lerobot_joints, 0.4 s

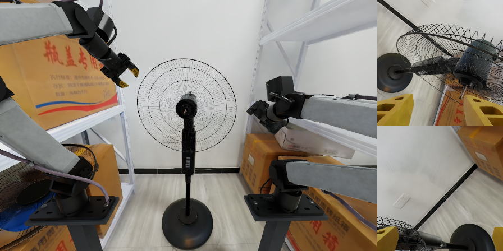R joints 5 29 30 -27 17 47, 247 -336 966, 88 -21 -42, -44 -68 -58, 82. L joints -15 65 87 -59 5 -53, 289 217 1122, 75 -29 -59, 26 -69 67, 44. Camera -308 -4 1127, 95 -3 -32, -3 -100 2
{"right_j1.pos": 4.7, "right_j2.pos": 29.4, "right_j3.pos": 29.9, "right_j4.pos": -26.8, "right_j5.pos": 16.8, "right_j6.pos": 47.5, "right_grip.pos": 87, "left_j1.pos": -15.4, "left_j2.pos": 64.9, "left_j3.pos": 87.3, "left_j4.pos": -59.2, "left_j5.pos": 4.9, "left_j6.pos": -52.9, "left_grip.pos": 47}

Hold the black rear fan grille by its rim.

{"right_j1.pos": 21.2, "right_j2.pos": 29.0, "right_j3.pos": 23.8, "right_j4.pos": -18.4, "right_j5.pos": 21.1, "right_j6.pos": 56.9, "right_grip.pos": 87, "left_j1.pos": -22.8, "left_j2.pos": 61.9, "left_j3.pos": 82.8, "left_j4.pos": -50.1, "left_j5.pos": -1.2, "left_j6.pos": -69.5, "left_grip.pos": 47}
